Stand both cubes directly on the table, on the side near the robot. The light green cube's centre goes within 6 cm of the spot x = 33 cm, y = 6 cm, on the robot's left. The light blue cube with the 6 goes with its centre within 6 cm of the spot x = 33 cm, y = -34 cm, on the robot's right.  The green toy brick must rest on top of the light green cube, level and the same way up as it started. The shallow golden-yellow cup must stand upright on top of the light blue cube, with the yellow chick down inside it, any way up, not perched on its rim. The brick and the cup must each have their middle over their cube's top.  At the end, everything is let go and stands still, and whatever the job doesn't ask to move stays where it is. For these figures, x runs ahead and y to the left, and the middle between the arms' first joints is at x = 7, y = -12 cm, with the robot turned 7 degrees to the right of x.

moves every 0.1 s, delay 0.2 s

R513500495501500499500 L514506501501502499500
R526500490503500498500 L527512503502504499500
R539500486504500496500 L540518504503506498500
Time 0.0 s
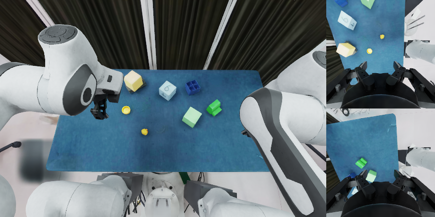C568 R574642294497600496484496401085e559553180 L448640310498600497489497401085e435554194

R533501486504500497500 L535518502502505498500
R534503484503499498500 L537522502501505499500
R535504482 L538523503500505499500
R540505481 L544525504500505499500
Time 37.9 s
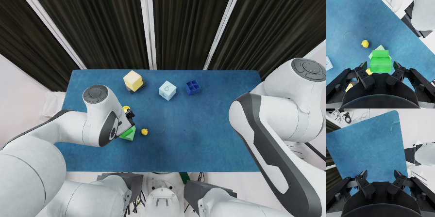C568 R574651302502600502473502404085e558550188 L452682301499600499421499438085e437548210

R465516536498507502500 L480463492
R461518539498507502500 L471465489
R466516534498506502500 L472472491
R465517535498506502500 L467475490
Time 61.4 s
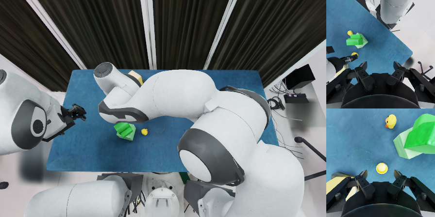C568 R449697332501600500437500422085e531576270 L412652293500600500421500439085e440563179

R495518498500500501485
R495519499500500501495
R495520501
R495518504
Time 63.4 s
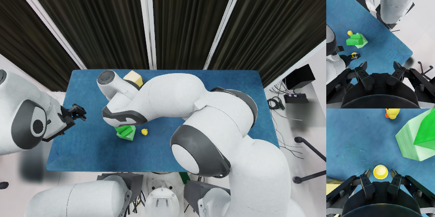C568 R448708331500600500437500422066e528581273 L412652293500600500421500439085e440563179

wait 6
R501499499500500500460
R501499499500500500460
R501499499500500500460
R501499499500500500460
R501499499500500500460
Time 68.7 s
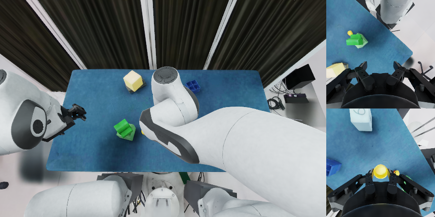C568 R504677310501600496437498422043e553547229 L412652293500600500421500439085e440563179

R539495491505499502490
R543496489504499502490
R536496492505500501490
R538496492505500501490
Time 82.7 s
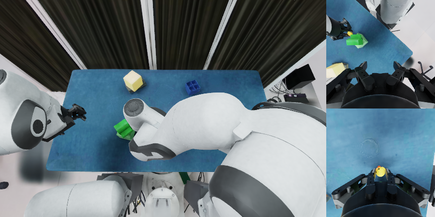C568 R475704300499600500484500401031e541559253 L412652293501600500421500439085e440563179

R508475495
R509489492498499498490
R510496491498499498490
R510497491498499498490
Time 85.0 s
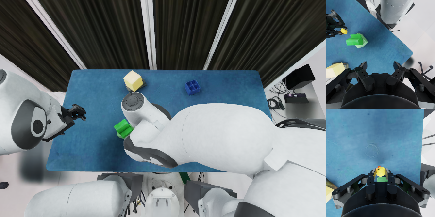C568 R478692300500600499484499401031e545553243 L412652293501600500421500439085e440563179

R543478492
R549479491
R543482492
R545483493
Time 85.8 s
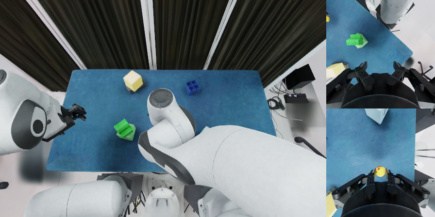C568 R500684298500600499484499401031e552547226 L412652293501600500421500439085e440563179

R546485494
R550485493
R542487493
R544487493
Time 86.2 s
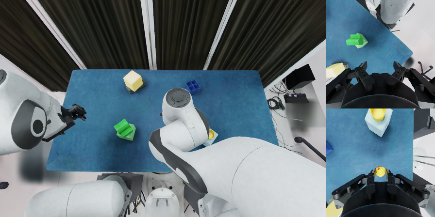C568 R512682298500600499485499401031e555546217 L412652293501600500421500439085e440563179

R545487493
R549487492
R541488493
R542489493
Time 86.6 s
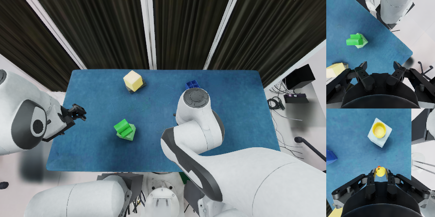C568 R524680297501600499485499401031e558546210 L412652293501600500421500439085e440563179

R544489493
R549490492
R542491493
R543495493
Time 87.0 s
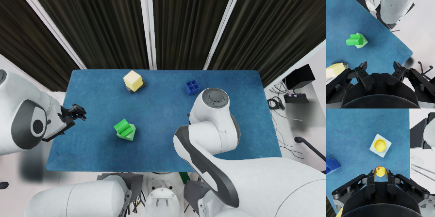C568 R536678296500600499484499401031e560546204 L412652293501600500421500439085e440563179

R542499493
R542501494
R539502494
R528500496
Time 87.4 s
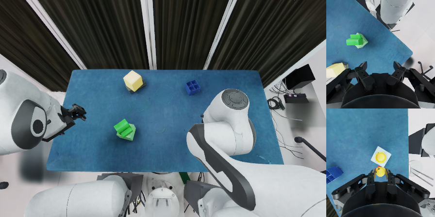C568 R547677294499600499484499401031e561547199 L412652293501600500421500439085e440563179

R518505498
R509508499
R506511500502498499490
R505513502
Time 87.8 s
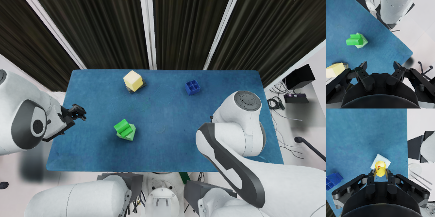C568 R555679293499600498484498401031e561547199 L412652293501600500421500439085e440563179

R505514503
R504514504
R504511504
R504511504
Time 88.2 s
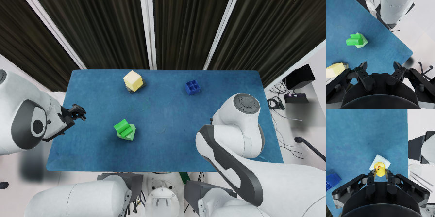C568 R555681292499600498484498401031e561547200 L412652293501600500421500439085e440563179

R504511505
R504509504
R504506504
R504504504
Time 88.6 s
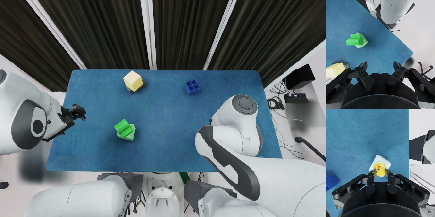C568 R555684292499600498484498401031e561546203 L412652293501600500421500439085e440563179

R504503504
R504502505503499499490
R504502504503499499490
R504502503
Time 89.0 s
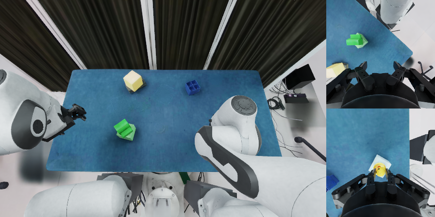C568 R555685292499600498484498401031e561546204 L412652293501600500421500439085e440563179

R503502501
R502501501
hold
hold
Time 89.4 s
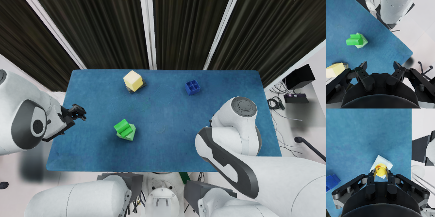C568 R556685293500600500485500401031e561546205 L412652293501600500421500439085e440563179

hold
hold
R500499500500500500540
R500499500500500500540
R500499500500500500540
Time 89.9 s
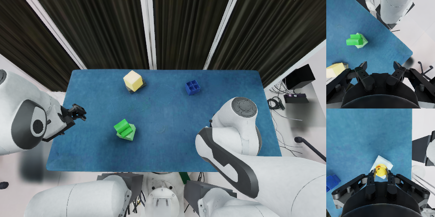C568 R556685293500600500485500401031e561546205 L412652293501600500421500439085e440563179

R500499500500500500540
R500475500500500500536
R500451500500500500527
R500427500499500500517
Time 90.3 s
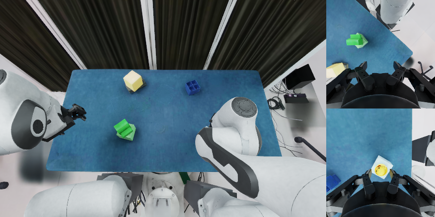C568 R556685293500600500485500401063e561546204 L412652293501600500421500439085e440563179

R499411499500500500508
R499429497
R499454494
R500479492
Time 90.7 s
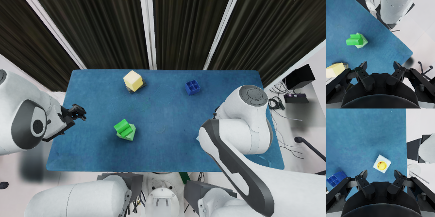C568 R556669295500600499485499401085e561549192 L412652293501600500421500439085e440563179

R500493491
R500498494
R500499497
hold
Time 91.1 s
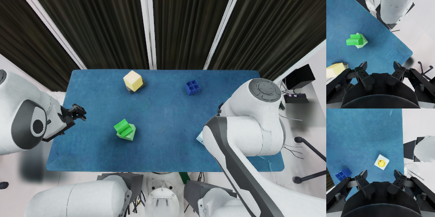C568 R556661294500600500485500401085e562552183 L412652293501600500421500439085e440563179

hold
hold
hold
hold
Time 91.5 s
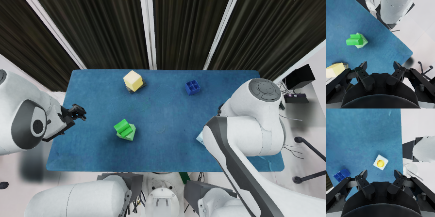C568 R556661293500600499485499401085e562552183 L412652293501600500421500439085e440563179

hold
hold
hold
hold
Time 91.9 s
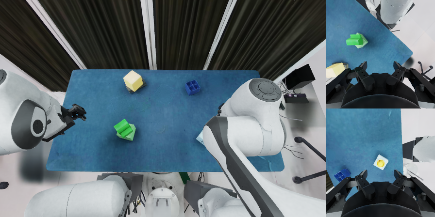C568 R556661293500600500485500401085e562552183 L412652293501600500421500439085e440563179

hold
hold
hold
hold
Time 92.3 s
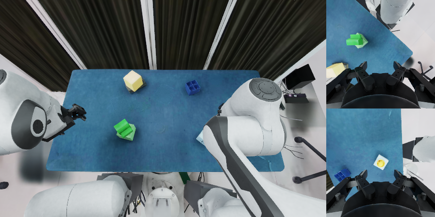C568 R556660293500600500485500401085e562552183 L412652293501600500421500439085e440563179

hold
hold
hold
hold
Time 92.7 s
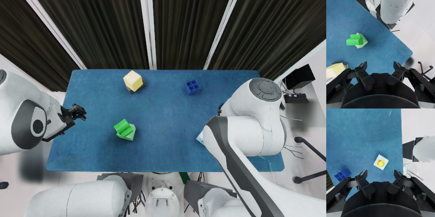C568 R556660293500600500485500401085e562552183 L412652293501600500421500439085e440563179

done
